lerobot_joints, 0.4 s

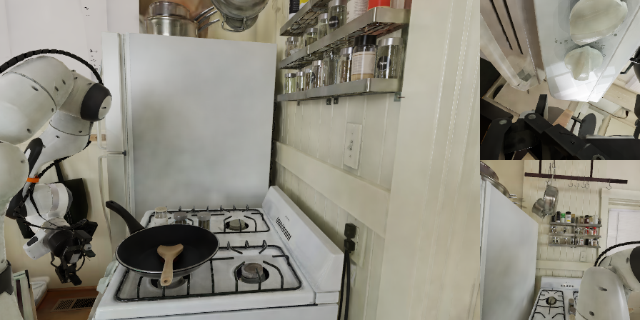R joints 37 51 30 -123 -50 84 -103, 217 184 -30, 24 -92 -30, 40 -19 90, 87. Camera 76 -650 438, 64 75 -18, 77 -64 3
{"j1.pos": 37.0, "j2.pos": 51.2, "j3.pos": 30.1, "j4.pos": -123.0, "j5.pos": -50.1, "j6.pos": 84.1, "j7.pos": -102.9, "grip.pos": 100}

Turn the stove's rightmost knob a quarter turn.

{"j1.pos": 39.0, "j2.pos": 51.9, "j3.pos": 30.4, "j4.pos": -120.1, "j5.pos": -49.1, "j6.pos": 80.7, "j7.pos": -103.6, "grip.pos": 100}
